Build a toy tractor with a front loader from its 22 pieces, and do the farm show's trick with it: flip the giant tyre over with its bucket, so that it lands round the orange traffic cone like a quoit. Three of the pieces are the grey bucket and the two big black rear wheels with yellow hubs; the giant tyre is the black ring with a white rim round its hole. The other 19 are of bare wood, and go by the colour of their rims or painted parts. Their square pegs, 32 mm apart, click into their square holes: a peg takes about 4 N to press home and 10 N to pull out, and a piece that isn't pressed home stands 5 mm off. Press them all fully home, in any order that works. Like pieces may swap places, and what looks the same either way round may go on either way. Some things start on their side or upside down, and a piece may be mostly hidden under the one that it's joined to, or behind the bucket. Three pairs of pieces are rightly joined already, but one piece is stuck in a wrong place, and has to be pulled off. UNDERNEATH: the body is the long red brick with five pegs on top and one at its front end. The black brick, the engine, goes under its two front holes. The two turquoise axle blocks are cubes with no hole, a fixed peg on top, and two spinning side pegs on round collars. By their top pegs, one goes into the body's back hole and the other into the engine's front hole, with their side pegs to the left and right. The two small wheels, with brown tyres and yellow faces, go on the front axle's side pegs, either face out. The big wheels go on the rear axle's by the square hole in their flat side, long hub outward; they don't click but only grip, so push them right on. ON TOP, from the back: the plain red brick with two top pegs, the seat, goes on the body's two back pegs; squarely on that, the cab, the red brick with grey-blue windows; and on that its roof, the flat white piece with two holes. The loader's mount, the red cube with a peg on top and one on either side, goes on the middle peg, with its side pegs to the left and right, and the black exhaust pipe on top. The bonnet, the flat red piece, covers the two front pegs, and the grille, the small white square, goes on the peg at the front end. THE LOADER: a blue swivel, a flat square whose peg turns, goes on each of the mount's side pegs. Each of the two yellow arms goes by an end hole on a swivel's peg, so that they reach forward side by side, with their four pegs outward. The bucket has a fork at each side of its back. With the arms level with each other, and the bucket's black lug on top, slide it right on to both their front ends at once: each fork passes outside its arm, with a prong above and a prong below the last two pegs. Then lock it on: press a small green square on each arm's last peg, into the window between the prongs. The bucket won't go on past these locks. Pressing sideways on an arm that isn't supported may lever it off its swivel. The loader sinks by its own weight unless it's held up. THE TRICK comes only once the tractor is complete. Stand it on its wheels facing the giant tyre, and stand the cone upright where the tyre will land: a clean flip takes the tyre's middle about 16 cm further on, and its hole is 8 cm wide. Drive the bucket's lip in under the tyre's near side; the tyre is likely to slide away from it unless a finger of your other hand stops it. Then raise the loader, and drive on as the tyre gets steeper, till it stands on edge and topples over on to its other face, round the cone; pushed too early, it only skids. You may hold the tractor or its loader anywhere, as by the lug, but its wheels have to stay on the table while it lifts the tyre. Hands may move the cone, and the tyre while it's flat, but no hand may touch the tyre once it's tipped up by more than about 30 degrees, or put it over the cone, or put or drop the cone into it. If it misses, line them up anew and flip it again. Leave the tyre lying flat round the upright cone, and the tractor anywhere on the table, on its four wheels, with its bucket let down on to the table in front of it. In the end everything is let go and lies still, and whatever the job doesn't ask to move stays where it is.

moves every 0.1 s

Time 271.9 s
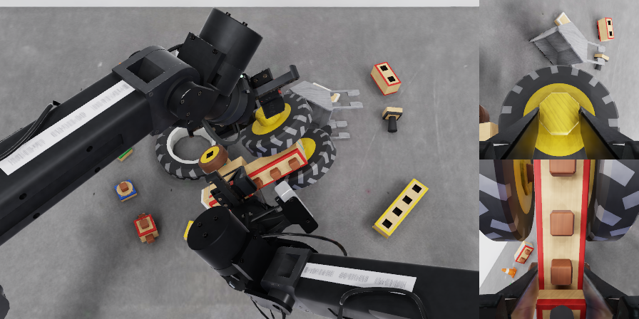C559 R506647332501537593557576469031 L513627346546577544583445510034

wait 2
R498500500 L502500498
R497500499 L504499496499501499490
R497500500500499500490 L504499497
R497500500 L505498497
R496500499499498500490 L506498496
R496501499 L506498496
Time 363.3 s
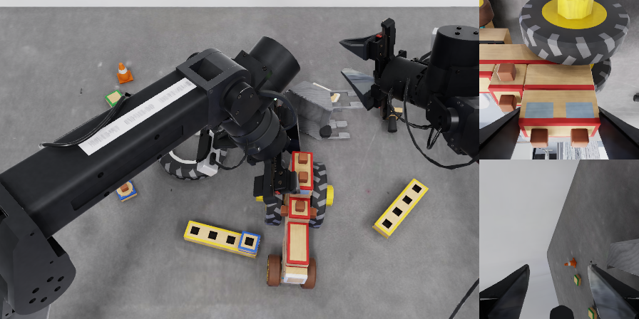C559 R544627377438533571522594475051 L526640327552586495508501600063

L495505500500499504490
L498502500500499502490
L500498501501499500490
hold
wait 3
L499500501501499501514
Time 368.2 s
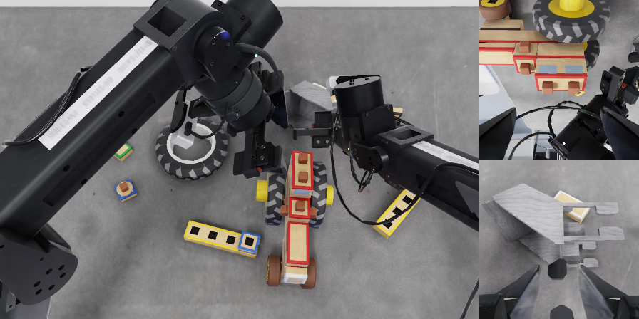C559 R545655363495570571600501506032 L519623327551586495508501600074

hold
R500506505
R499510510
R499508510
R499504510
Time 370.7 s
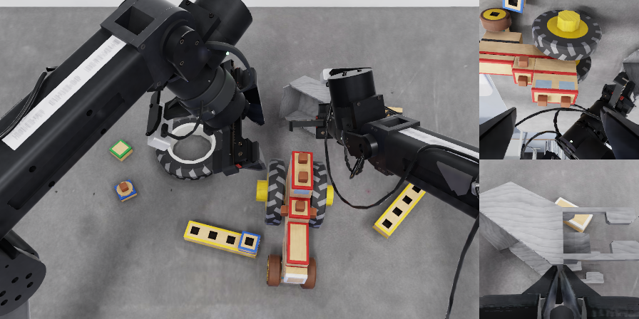C559 R544656369496570571600499506003 L510623329551586499498502600074

R493467495 L463494509501490500500
R497479496 L477495507501493500500
R493480492499502502499 L476496506501494500500
R488475488499502503499 L469496507501493500500
R483467486500502505499 L462494508501492500500
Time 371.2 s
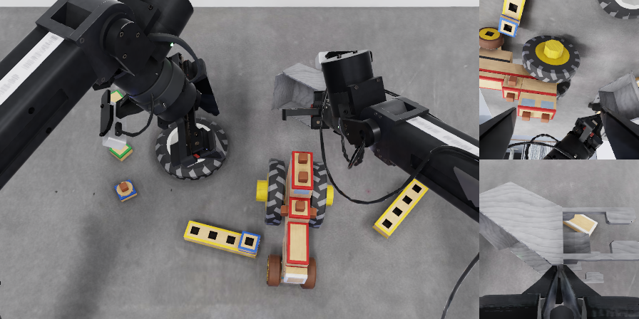C559 R539644366495570571600501506003 L495622333550586506485502599074

R489476491501502504499 L475494505501495499500
R490483489499504507499 L477495503500495499500
R486484486498505510499 L470495505500494499500
R482478485498505513498 L463494506501492500500
R487483490499504510499 L475495503501495500500
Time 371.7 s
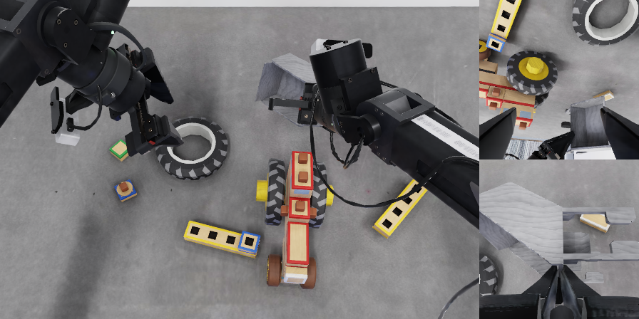C559 R532636361490570570599514501003 L480621337549586513473501596074

R488488490498504510499 L476495502500495500500
R485488487497504511498 L469495504500494500500
R481485485497504514498 L462495505500492500500
R487487490499504510498 L476496502500495500500
R487489489498504511498 L477495502500494500500
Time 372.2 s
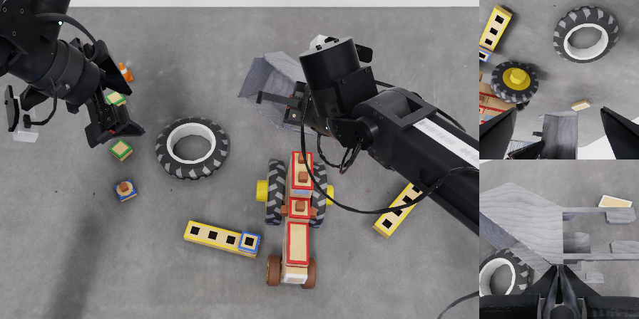C559 R526632356483571568596528495003 L468620340548586518464501593074

R483489487496505513498 L470495504500491499500
R481488486496505513498 L467494504500489500500
R478488483495506516498 L482496501500494500500
R476488479493507518498 L495497498
R473489478492507520498 L499497497
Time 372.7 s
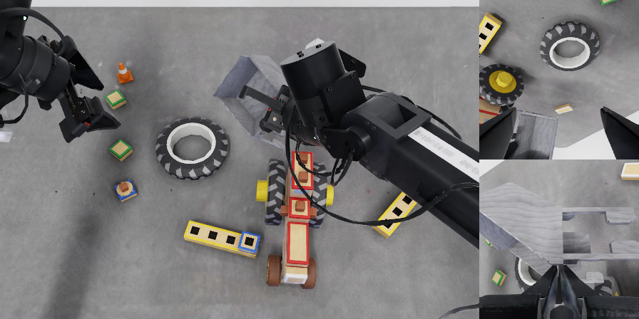C559 R516628349473571565587546485003 L458619342546586522454501589074

R473490478491508519498 L500497498
R474492478490508519499 L500497498
R474494478489508519499 L499497498
R474495479489508518499 L500498498
R474497478488508518499 L500498499
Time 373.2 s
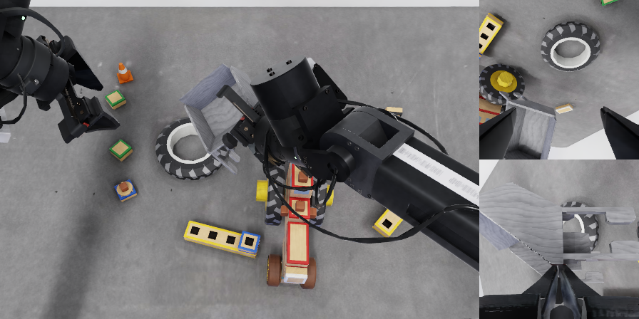C559 R502626337459571557567566465003 L458618341546586522454501589074

R474498479487508517499
R474499479487508517499
R473501479486508516499
R473503480485508516499
R474505480484508515499
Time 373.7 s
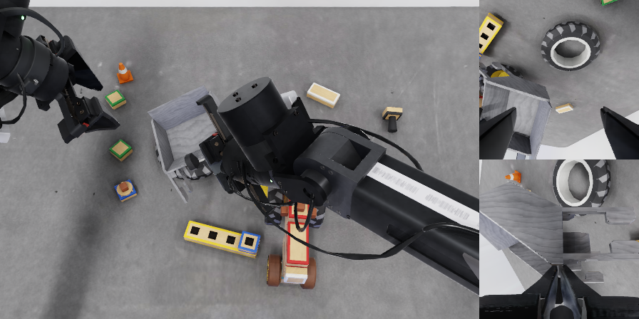C559 R490627328448571548547570446003 L458618341546586522454501589074

R474506480484508515499
R474508480484508514499
R474510480483508513499
R474512480482508512499
R474513480482508512499
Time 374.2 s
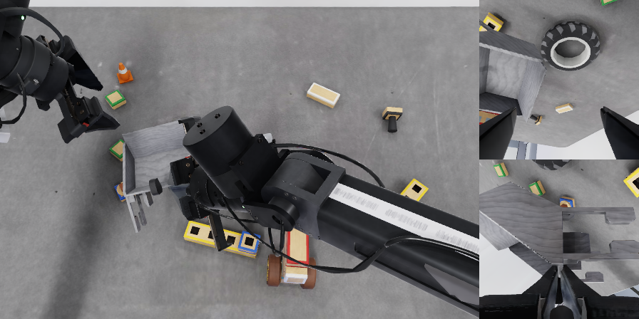C559 R477633318438570536523559423003 L458618341546586522454501589074

R475515480482507511499
R475517480481507510499
R476521481481507509499
R476524481481507509499
R484516488487505506499
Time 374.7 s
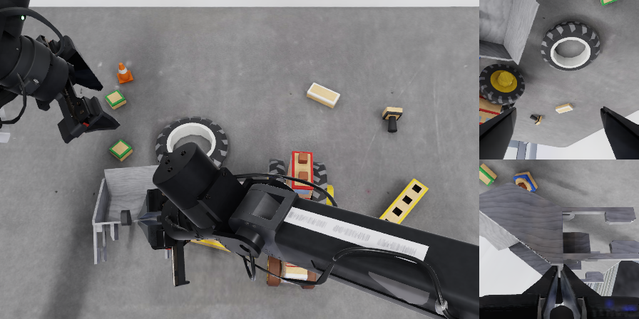C559 R466644309432570523508538408003 L458618341546586522454501589074

R486517490490504505499
R485522490490504505499
R485527489490503504499
R490516492493502503499
R494511496497501502499
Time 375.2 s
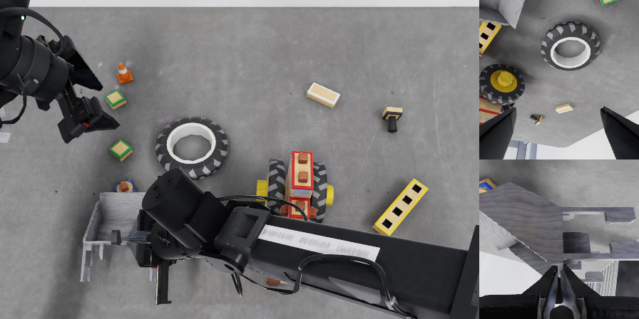C559 R461653305429568518501527404003 L458618341546586522454501589074

R495512498
R496516497
R497514497
R497509498
R498508499
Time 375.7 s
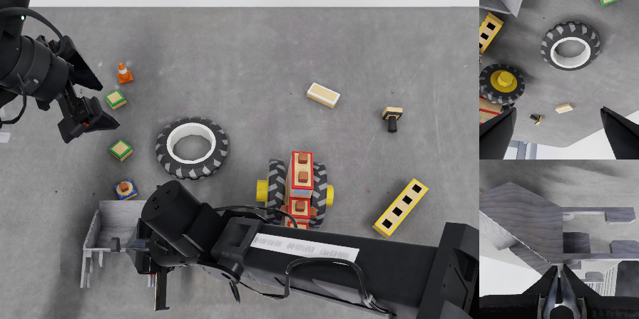C559 R459659304429568518501526404003 L458618341546586522454501589074

R499508499
R499508499
R499508500
R500508500
R500505500
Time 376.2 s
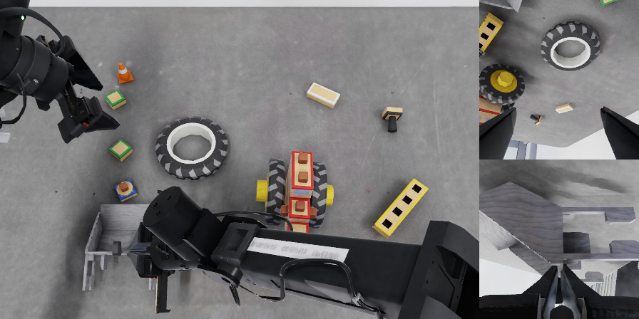C559 R459663304429568517501526404003 L458618341546586522454501589074

hold
hold
hold
R500503499
R501505498
R501506498
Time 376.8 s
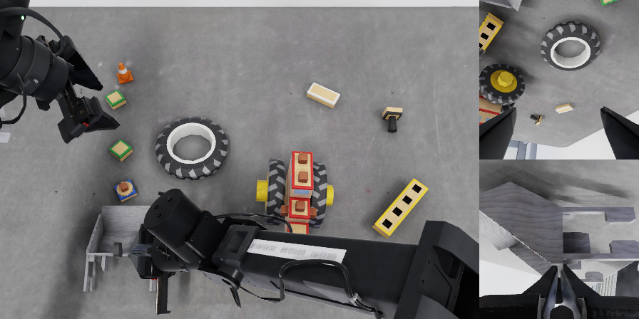C559 R459664304429568518501526403003 L458618341546586522454501589074

R500506499
R500504500
hold
hold
hold
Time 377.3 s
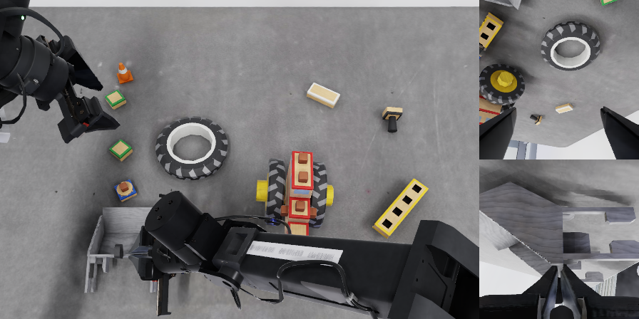C559 R459665304429568518501526403003 L458618341546586522454501589074

R500501500500500500524
R500501500500500500524
R500501499500500500515
hold
hold
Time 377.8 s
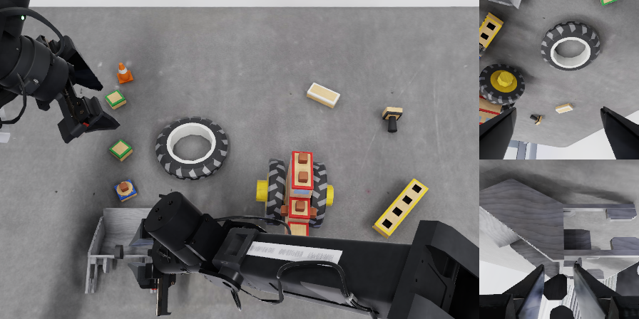C559 R459665304429568518501526404025 L458618341546586522454501589074

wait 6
R505496499
R509491498
R515482498500500500540
R518475498500500501540
R521467510502500499540
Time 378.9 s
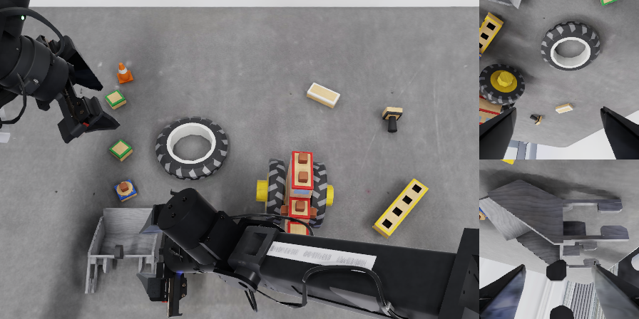C559 R465659303429568518500526404064 L458618341546586522454501589074

R522461521503499498530
R519466529506499495517
R515475529509498492506
R513483528510498491500
R514487531511498490500
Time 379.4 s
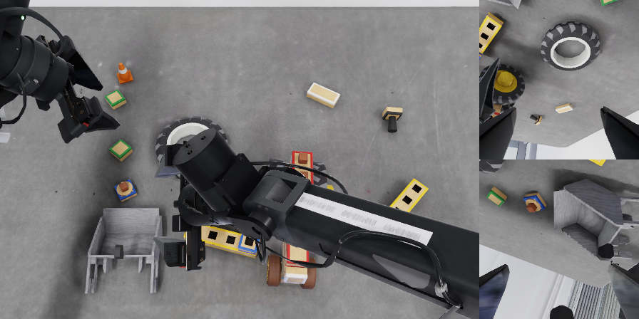C559 R472645317435571526503537407087 L458618341546586522454501589074

R515489534511499489500
R515490534510498488500
R516492533510498488500
R518494533510498487500
R517495532509498487500
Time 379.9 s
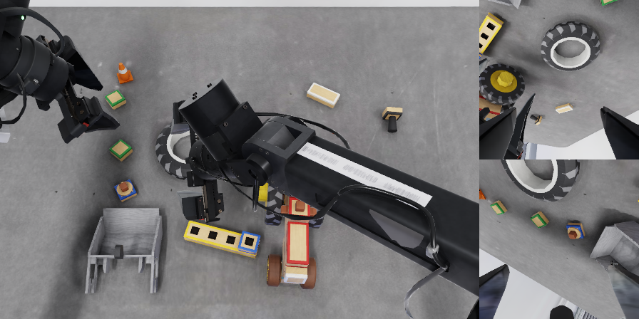C559 R479640334447576537512550414088 L458618341546586522454501589074

R518496532509497487500
R521498532508497486500
R521498530508497487500
R522499530507497486500
R523499531507496485500
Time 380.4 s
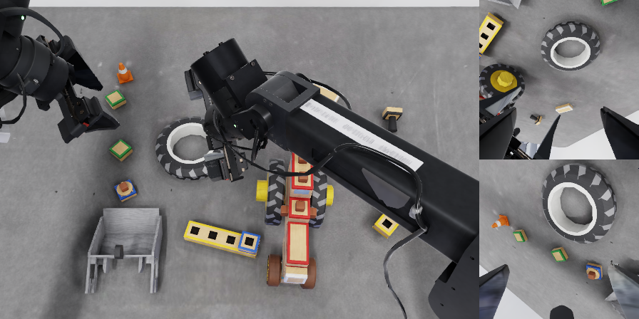C559 R487639348459580544523556420088 L458618341546586522454501589074

R523501528506497486500
R525502527505497485500
R527502527505496485500
R526503525504496485500
R527504525503496485500
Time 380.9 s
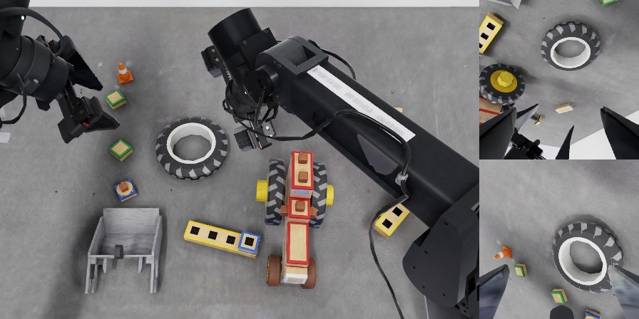C559 R499640363476584549540554426088 L458618341546586522454501589074

R529506525503496484500
R528506522503496485500
R530507522502495484500
R531507522501495484500
R530508520500496485500
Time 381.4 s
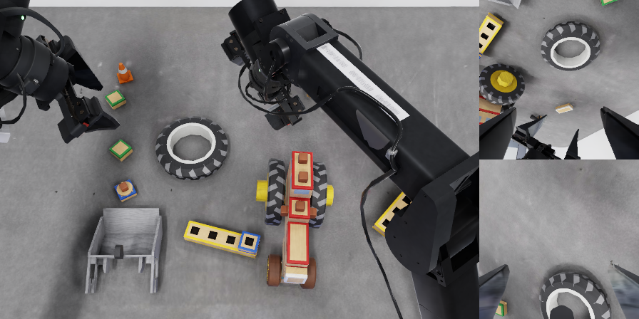C559 R512643374492586550556546431088 L458618341546586522454501589074

R531510518500496484500
R533511518499495484500
R531511517499495485500
R531513515498495485500
R533515516497495484500
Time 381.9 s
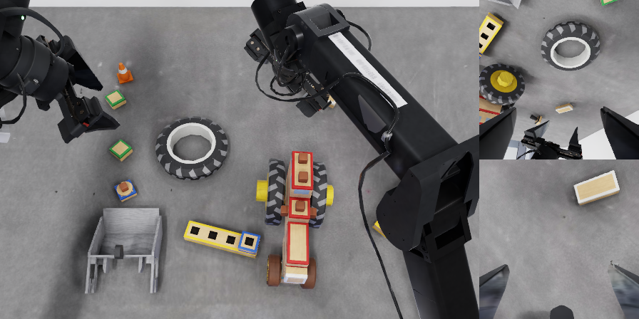C559 R524648381506587549567533433088 L458618341546586522454501589074

R532516515497495485500
R531519513496495486500
R530521513496495486500
R528521512496495487500
R519514508497497491500
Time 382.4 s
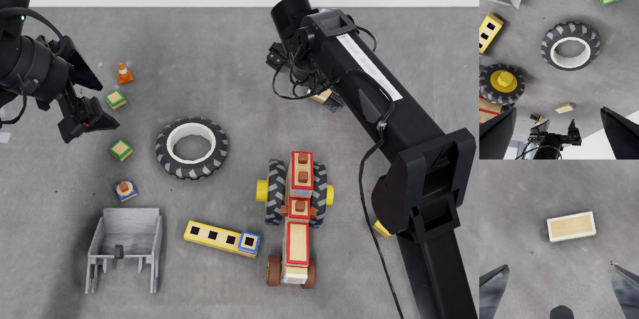C559 R539658388521587544577513437088 L458618341546586522454501589074

R514512507499498494500
R510513507500499496500
R510514507500499497500
R510511507
R509510506
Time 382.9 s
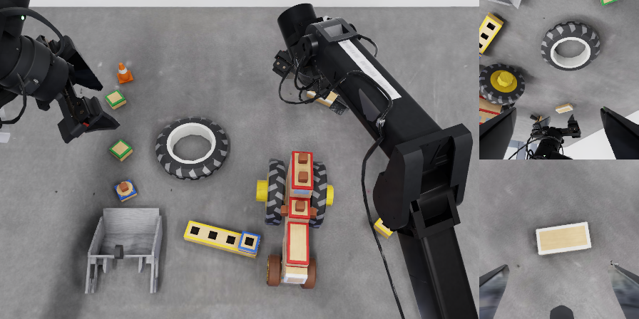C559 R542664390524587543578509438088 L458618341546586522454501589074

R507508505500499498500
R506507504
R505507504
R504505503
R503503502494480488500
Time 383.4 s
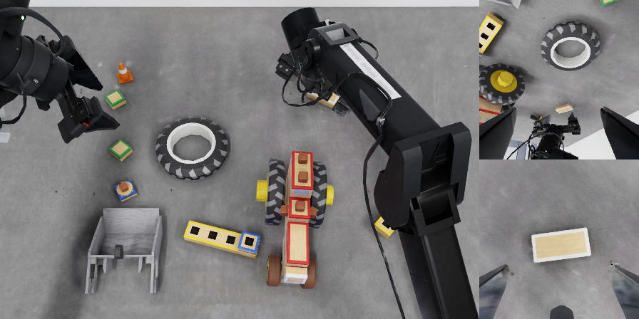C559 R544667392524587543581506442088 L458618341546586522454501589074

R502501501488460477500
R502501500485448471500
R503500499484445469500
R503500500484444469500
R502500501484444470500
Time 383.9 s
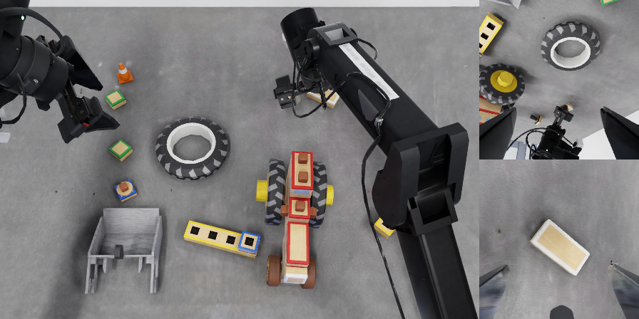C559 R545668392526587543594467510088 L458618341546586522454501589074

R501500501484444470500
R500500500484444470500
R500500500484444470500
R499499501484443470500
R499498502484443471500
